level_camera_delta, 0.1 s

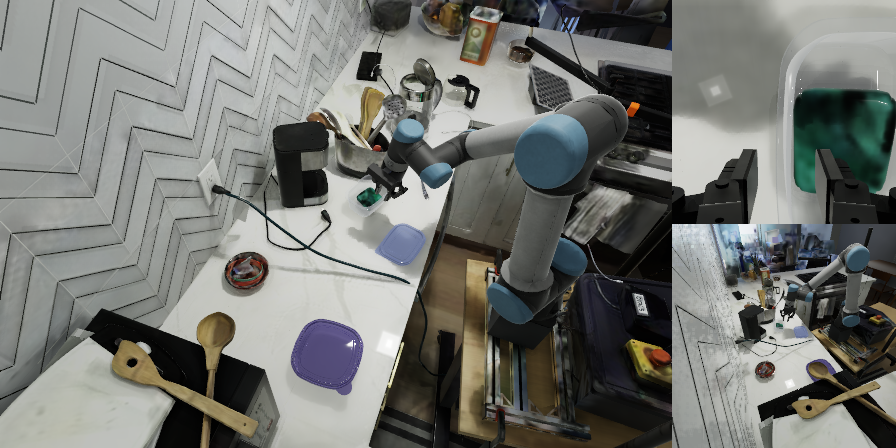R 160 991 931, -14 98 13, -73 -19 65, 29. Camera 1093, 1 78 63, 100 -1 0

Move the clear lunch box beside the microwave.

R500520504500501500501
